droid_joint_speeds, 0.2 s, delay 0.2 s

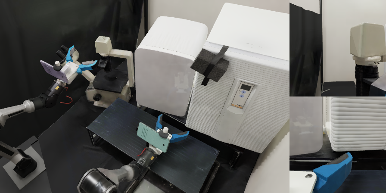R joints 1 91 -32 2 -54 134, 505 -295 196, 99 -10 -1, -10 -99 4, 135. L joints -3 85 -54 -5 -44 143, 529 252 371, 93 -4 36, -4 -100 -1, 135. Camera -81 -508 1034, 57 38 -73, 55 -83 0

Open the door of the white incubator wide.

[0.01, -0.83, 0.05, 0.14, 0.79, -0.63, 0.06, 0.00, 0.00, 0.00, 0.00, 0.00, 0.00, 0.00]
